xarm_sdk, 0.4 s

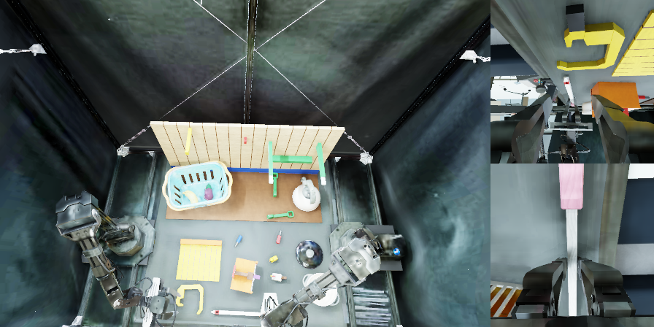R -259 -95 25, 1 -2 -100, -100 3 -1, 12. L -230 230 91, -6 -74 -66, 100 -9 0, 44. Camera -216 12 1228, 44 -1 -90, 2 -100 2
right.set_servo_cartesian([-259.4, -94.6, 25.0, -179.2, -0.9, -91.5])
right.set_gripper_position(154)
left.set_servo_cartesian([-229.8, 229.9, 91.4, 180.0, 48.3, 85.0])
left.set_gripper_position(582)

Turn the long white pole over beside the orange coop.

right.set_servo_cartesian([-262.2, -92.0, 35.3, -180.2, 0.3, -91.6])
right.set_gripper_position(0)
left.set_servo_cartesian([-230.0, 230.0, 91.4, 179.9, 48.3, 84.9])
left.set_gripper_position(590)
